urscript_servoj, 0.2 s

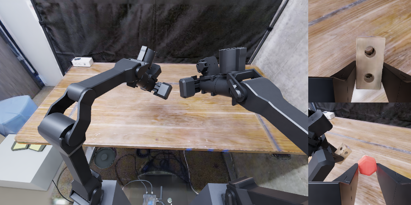R joints 18 67 64 -26 -11 0, 343 -103 284, 76 44 -48, 46 -88 -10, 19. L joints -26 100 87 -39 7 4, 409 29 182, 50 -37 -78, -55 -83 5, 25. Camera -105 23 626, 70 2 -72, 3 -100 0
servoj([0.3197, 1.1669, 1.1219, -0.4614, -0.1871, 0.0076]) # right
rq_move(199) # right
servoj([-0.4458, 1.7424, 1.5118, -0.6769, 0.1247, 0.0773]) # left
rq_move(181) # left

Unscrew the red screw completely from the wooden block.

rq_move(255) # right
servoj([-0.3130, 1.8976, 1.6649, -0.8111, 0.0988, 0.0857]) # left
rq_move(255) # left
